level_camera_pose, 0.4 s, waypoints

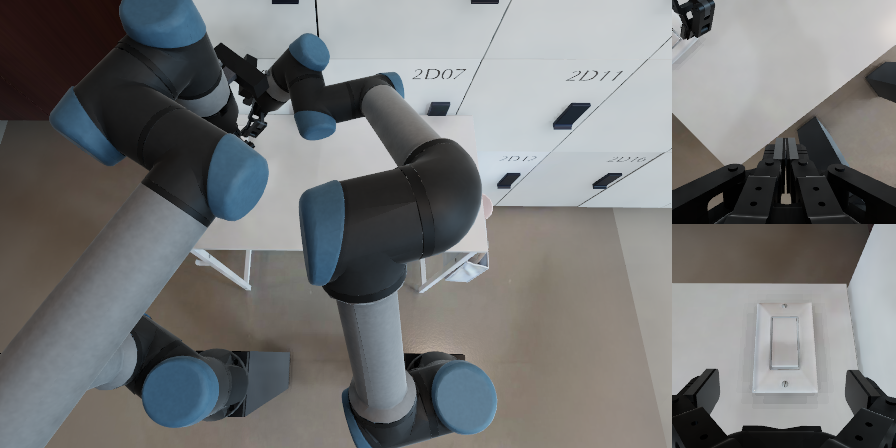R -237 837 561, -64 77 0, 1 1 100, 85. L -186 599 335, 0 100 0, 76 0 -65, 1. Camera 960, -1 95 32, 100 1 0
R441709390436577500501501600085 L453650334500600500576500435001

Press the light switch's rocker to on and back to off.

R441708390436577501501500600085 L453650334500600500576500435000
